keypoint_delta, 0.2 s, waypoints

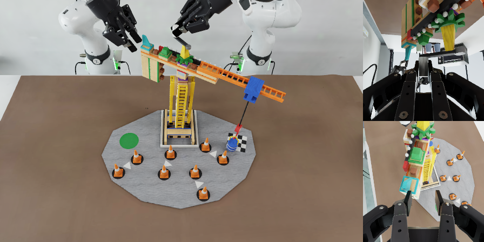R -122 490 639, 54 83 -13, -24 1 -97, 42. L 0 439 639, -77 62 -18, 23 -1 -97, 17. Camera 890, 3 81 59, 100 -3 0

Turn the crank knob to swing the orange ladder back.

R500500500500500500500500500 L488503496497499512502498491
